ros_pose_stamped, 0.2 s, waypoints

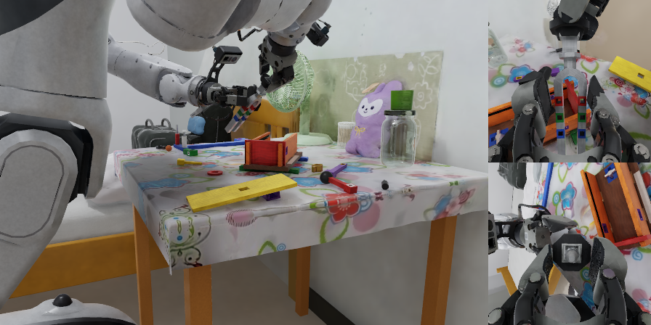R 397 -41 214, 21 78 -59, 32 -63 -71, 43. L 373 11 169, 43 -90 -10, -90 -43 -1, 39. Camera -22 -813 207, 41 89 -20, 91 -42 0
right_pose: {position: {x: 0.3968, y: -0.0412, z: 0.2143}, orientation: {x: -0.886, y: -0.103, z: -0.170, w: 0.420}}
right_gripper: {position: 0.0428}
left_pose: {position: {x: 0.3728, y: 0.0108, z: 0.1689}, orientation: {x: 0.624, y: -0.401, z: 0.569, w: 0.355}}
left_gripper: {position: 0.0386}

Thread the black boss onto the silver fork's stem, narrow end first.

right_pose: {position: {x: 0.3964, y: -0.0408, z: 0.2131}, orientation: {x: -0.884, y: -0.105, z: -0.171, w: 0.421}}
right_gripper: {position: 0.0073}
left_pose: {position: {x: 0.3725, y: 0.0106, z: 0.1687}, orientation: {x: 0.625, y: -0.402, z: 0.568, w: 0.355}}
left_gripper: {position: 0.0282}
